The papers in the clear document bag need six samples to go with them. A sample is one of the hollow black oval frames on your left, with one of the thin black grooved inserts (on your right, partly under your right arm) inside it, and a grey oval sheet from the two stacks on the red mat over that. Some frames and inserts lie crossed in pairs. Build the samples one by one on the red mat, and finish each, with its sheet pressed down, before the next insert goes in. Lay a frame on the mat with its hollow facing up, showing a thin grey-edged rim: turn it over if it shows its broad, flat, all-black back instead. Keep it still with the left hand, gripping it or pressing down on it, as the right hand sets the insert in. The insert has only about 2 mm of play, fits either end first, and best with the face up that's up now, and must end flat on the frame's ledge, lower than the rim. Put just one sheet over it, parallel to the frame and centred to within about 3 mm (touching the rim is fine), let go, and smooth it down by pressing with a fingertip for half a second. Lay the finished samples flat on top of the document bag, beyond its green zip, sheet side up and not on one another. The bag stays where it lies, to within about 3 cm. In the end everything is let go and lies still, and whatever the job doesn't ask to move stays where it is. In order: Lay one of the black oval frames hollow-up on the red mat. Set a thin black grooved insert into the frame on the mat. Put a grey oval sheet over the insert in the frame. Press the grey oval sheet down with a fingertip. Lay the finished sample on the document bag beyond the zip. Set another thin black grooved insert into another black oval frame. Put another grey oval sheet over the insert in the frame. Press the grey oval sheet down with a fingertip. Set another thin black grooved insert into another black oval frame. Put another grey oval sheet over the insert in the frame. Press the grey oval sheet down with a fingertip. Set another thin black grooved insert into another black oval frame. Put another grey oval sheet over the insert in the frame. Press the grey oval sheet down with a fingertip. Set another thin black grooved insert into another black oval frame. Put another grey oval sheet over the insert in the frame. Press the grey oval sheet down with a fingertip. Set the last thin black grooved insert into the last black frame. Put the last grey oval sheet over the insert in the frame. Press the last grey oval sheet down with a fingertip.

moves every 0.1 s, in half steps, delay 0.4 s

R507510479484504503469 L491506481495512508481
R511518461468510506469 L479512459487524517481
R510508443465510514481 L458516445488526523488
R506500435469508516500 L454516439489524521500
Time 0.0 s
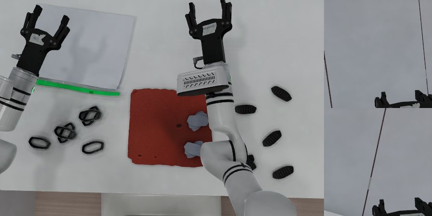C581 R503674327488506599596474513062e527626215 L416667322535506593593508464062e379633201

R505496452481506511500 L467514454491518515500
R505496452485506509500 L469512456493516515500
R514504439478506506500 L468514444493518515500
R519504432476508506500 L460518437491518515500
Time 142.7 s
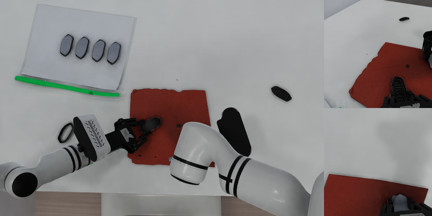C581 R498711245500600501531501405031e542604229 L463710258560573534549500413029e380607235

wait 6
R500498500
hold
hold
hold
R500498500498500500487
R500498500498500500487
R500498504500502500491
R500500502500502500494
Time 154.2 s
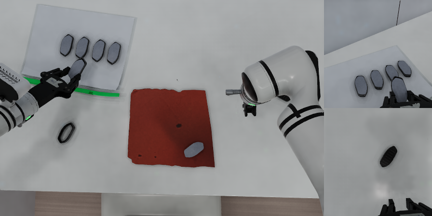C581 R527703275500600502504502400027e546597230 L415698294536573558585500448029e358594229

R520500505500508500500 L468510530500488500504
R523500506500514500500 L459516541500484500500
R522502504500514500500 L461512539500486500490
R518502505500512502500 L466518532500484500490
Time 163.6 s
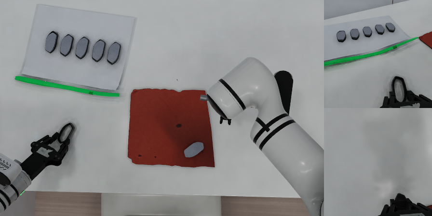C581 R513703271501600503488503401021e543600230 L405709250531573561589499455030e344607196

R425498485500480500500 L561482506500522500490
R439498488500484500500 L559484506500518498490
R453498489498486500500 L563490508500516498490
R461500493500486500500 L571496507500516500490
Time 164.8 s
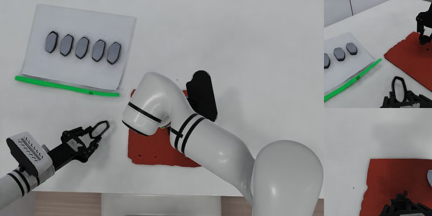C581 R481703264500600502520502402021e524603238 L432702254548574548571500429029e352605216

R474498494498486502500 L567508507500518500490
R476498496500484502500 L563510508500520500490
R480498497500484500500 L557514506502522500490
R482500497500486500500 L545512507502518500490
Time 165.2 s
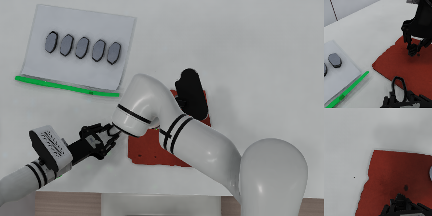C581 R478703263501600501530501404021e521603238 L444703255553574543563500422029e360607223

R486500497500486500500 L534512506500508500490
R488500497498486500500 L528514506
R486498497498488502500 L524512502
R490498499500492502500 L516508501
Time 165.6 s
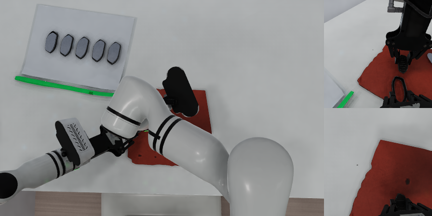C581 R474703262500600501541501409021e518604238 L456706257558573535552500415029e368608229

R486500497 L512508501
R482500495 L510512499
R486500497 L508510499
R488500499 L504504498
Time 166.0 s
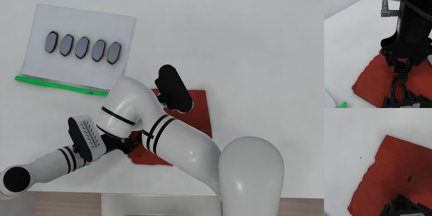C581 R472703262500600500549500413021e516604238 L460708258559574534550500414029e373610230

R486502497
R486502497
R492500501
R498498502
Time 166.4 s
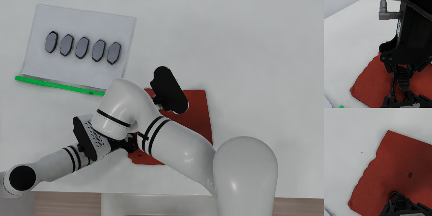C581 R469704261500600500550500413021e514604238 L462710258559573534550500413029e374611230

hold
hold
hold
R498510502504500494500
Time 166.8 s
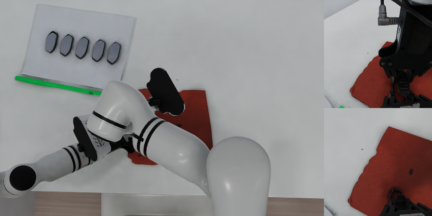C581 R468704260500600500550500413021e512604238 L462710258559573534550500413029e374611230

R498522502507500487500
R496526498507500485500
R498522498507500485500
R500516500505498492500
R500510498
R498504500
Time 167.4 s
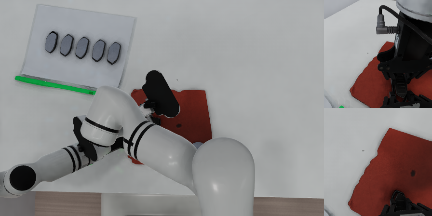C581 R468707261506600503550500413021e508605238 L462710258559573534550500413029e374612230

R494502494
R494502496
Re496490506
R500500500500500500514e498490506
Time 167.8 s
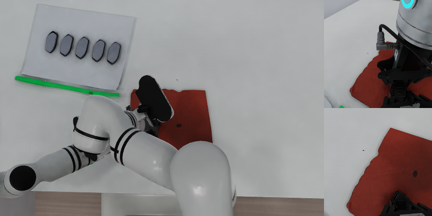C581 R468709261511599507550500414021e503606237 L462710258559573534550500413029e374612230

R502498502500500500507
hold
hold
hold
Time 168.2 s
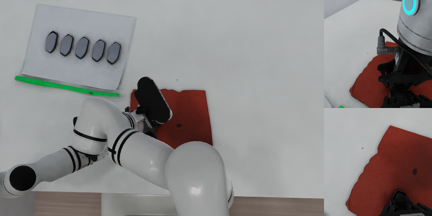C581 R467710260511599506550500414023e502606237 L462710258559573534550500413029e374612230

hold
hold
R500492500493500513500
R500484500486500525500
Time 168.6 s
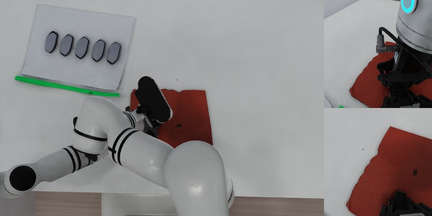C581 R467710260511599507550500414029e504605237 L462710258559573534550500413029e374612230

R523476506491500517500
R536472505498496504500
R545474485500492500500
R556478470500492500500
R540490475500494500500
R538496471500494500500
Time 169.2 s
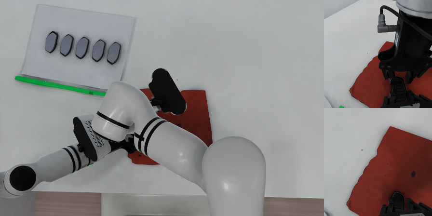C581 R469706260500600500552500414029e514604238 L462710258559573534550500413029e374612230

R543496461500494500500
R546498463500494498500
R536500467500494500500
R530502470500494500500
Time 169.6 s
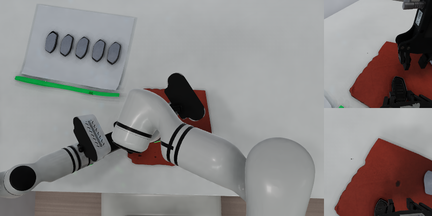C581 R478702256499600500555500417029e525602238 L462710258559573534550500413029e374612230

R528504472
R517502481500496500500
R515504485
R513504487500496500500
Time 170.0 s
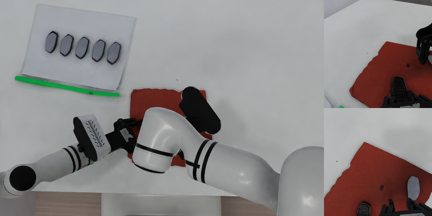C581 R486702249500600500559500419029e533601235 L462710258559573534550500413029e374612230

R513506487500496500500
R509504489
R509504489500496500500
R509506491
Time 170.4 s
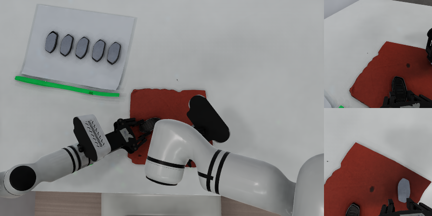C581 R489702245500600500561500420029e538601233 L462710258559573534550500413029e374612230

R510510493
R508508493
R504504496
hold
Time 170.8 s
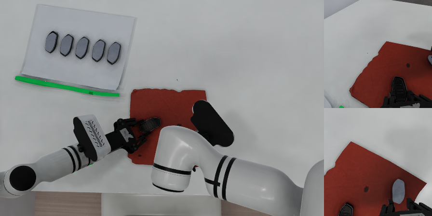C581 R491703242499600500563500422029e540601232 L462710258559573534550500413029e374612230

hold
hold
R511512509
R521526519
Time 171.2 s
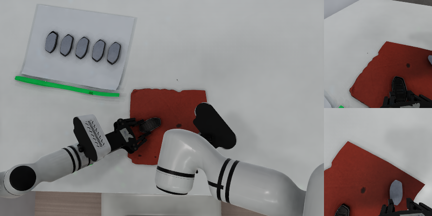C581 R492704241499600500563500422029e541602231 L462710258559573534550500413029e374612230

R525530518
R519530513
R508524505
R504518500
R502512500
R500508500
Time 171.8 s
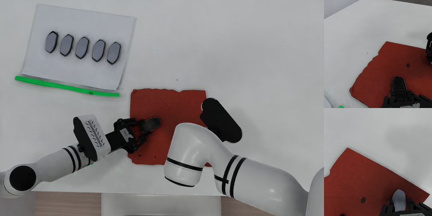C581 R496709245499600500563501423029e542603230 L462710258559573534550500413029e374612230

hold
hold
R500502500500500500490
R500502500500500500490
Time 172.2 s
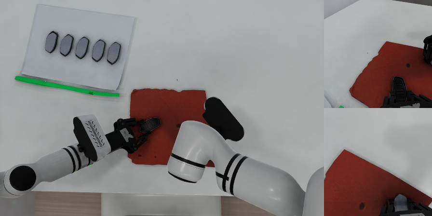C581 R497712245499600500563500422029e541604230 L462710258559573534550500413029e374612230

R500502500500500500493
R500500500500500500494
R500500500500500500495
R500500500500500500505
